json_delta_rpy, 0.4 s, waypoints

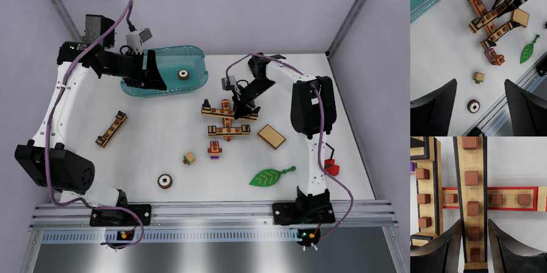R 376 -101 59, -20 69 -70, 97 5 -23, 31. L 325 162 297, 38 -66 -65, -51 -74 45, 63. Camera -165 17 872, 48 0 -88, -1 -100 -1

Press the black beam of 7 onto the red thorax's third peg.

{"right": {"position": {"x": -1.3, "y": 1.1, "z": -3.9}, "rotation": {"roll": 0.2, "pitch": 0.9, "yaw": 0.1}, "grip": 0.20}, "left": {"position": {"x": -0.1, "y": 0.0, "z": 0.0}, "rotation": {"roll": 0.0, "pitch": -0.1, "yaw": 0.0}}}
